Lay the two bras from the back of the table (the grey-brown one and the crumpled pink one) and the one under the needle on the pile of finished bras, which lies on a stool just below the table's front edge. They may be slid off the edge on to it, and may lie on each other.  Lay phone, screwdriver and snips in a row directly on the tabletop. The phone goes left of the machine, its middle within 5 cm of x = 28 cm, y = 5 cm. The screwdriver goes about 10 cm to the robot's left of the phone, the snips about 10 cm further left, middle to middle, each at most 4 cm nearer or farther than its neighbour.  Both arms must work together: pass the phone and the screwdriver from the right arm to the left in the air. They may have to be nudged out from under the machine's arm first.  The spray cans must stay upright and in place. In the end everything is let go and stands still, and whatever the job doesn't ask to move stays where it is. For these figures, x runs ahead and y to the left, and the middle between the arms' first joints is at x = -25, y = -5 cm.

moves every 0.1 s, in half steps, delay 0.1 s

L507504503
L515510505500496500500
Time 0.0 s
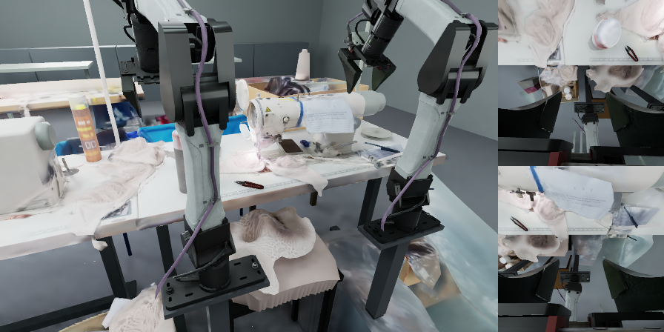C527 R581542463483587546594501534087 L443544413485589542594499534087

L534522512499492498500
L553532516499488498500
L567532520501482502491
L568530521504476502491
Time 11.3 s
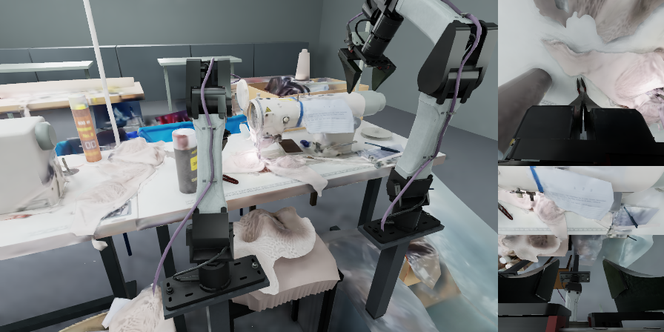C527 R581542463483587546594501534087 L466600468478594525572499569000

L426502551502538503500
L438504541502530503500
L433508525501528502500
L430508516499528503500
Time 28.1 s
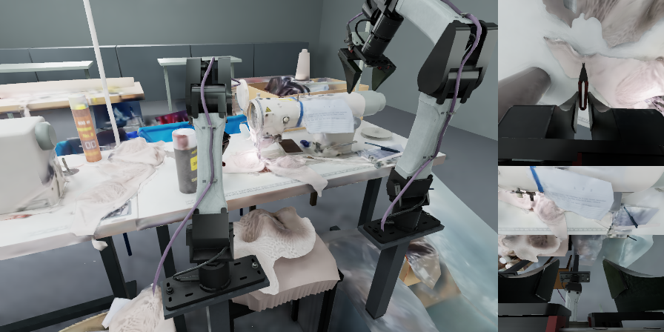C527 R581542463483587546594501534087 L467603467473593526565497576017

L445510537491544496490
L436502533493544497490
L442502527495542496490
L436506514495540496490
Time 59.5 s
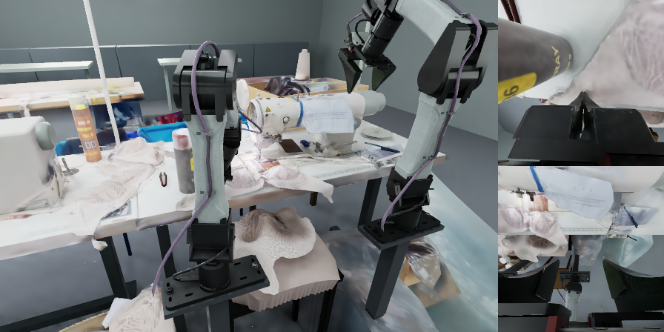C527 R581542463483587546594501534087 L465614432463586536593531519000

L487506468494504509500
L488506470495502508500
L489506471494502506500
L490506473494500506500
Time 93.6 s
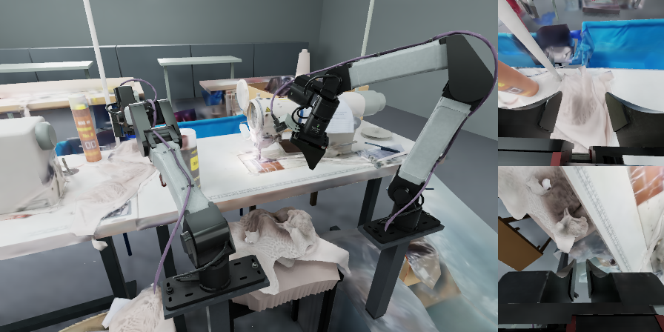C527 R540591432471594516526491596019 L386592508469537587594498534086

R437558478508466495495
R436558477508466495500
R436560477507466493495
R434560478507466493495
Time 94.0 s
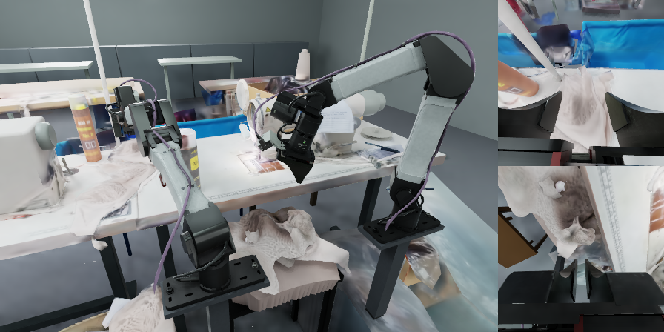C527 R531600427472595512508490599014 L386592508469537587594498534086

R445548485508472495500
R442538487508472497500
R436532488510470501500
R432534486509470499500
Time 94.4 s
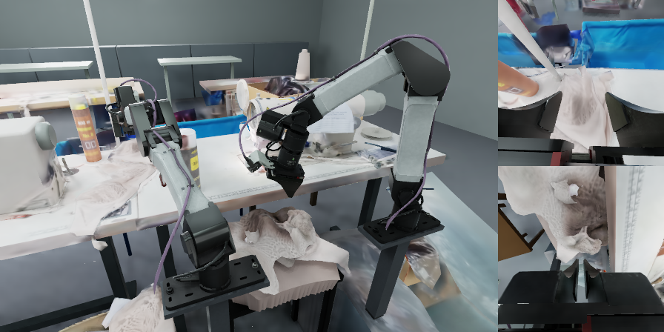C527 R524610422476597508492490599010 L386592508469537587594498534086

R437534485509472499500
R445530487507476500500
R449526490507478500500
R453526492506478499500 L497510502500502500500
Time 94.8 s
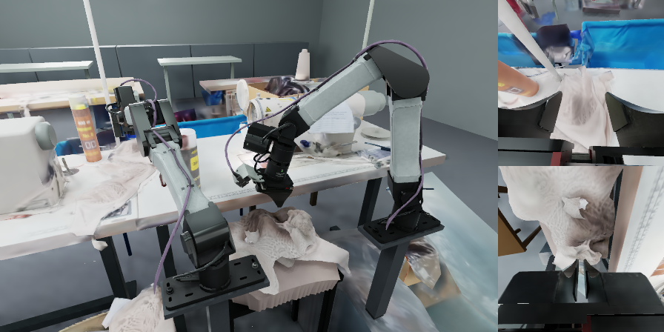C527 R515616417477597506477489597010 L386592508469537587594498534086

R454528491506478499500 L493520504500506500500
R460534492506480499490 L490538506500508500500
R467538492506484499490 L489548505502510499500
R475528497504488500500 L492536503502510499500
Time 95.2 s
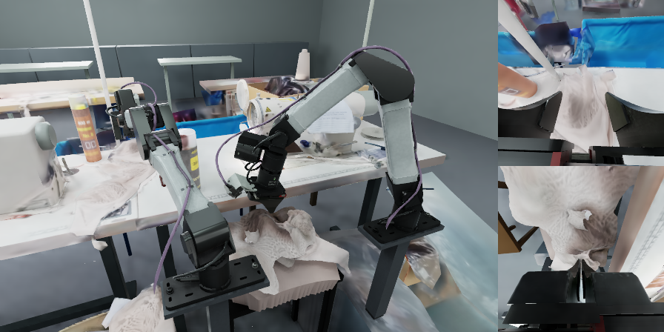C527 R510620416478597505469488594002 L386595508469537587594499534086

R479528501506490501500 L493522504506510501500
R480528503504492502500 L496506509507508503500
R482526502504494502500 L498504508507508503500
R489532502504494500500 L498512508507506503500
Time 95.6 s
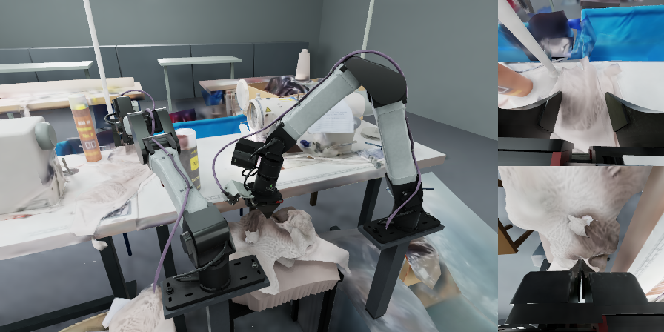C527 R508624415478597505465488593000 L384601508471540587595498532086

R493530500 L500516504506506501500
R497532499 L500522504504506500500
R502530499 L502526503504504500500
R504532500 L503532501
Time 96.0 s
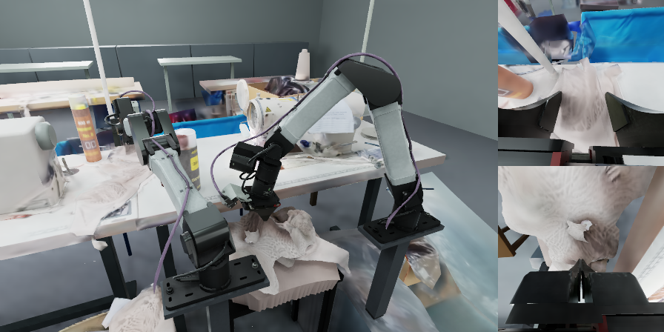C527 R506627415476597505465486593000 L384601509471537588595499531086

R509534499501498494500 L503536501
R512538500501498494500 L503538498
R513532499503496493500 L505538497498504497500
R513526499501496494500 L507538496497504495500
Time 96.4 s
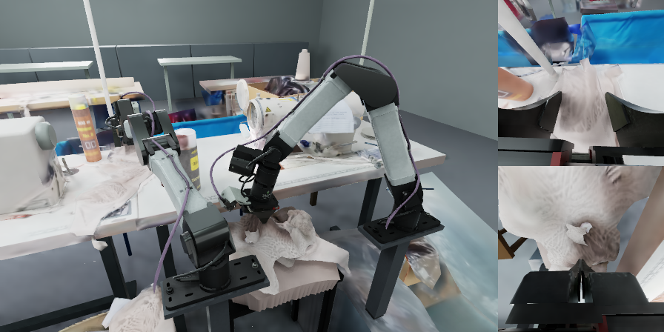C527 R505630415476597505465486593000 L383602509471535589595500531086

R511520498501496494500 L507538496497504495500
R511520498501498494500 L507538496497504495500
R511520498501498494500 L507538496497504495500
R512520500501498494500 L507538496497504495500
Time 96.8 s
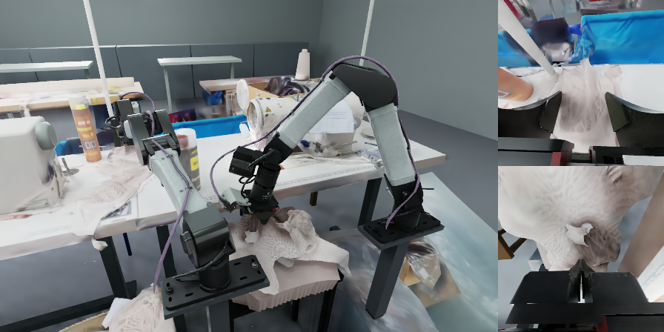C527 R505631415475597505465486593000 L383602509471535589595500531086

R512516500501498494500 L507536496497504495500
R509508499 L506534494496504493500
L507534493493502493500
L507534493493502493500
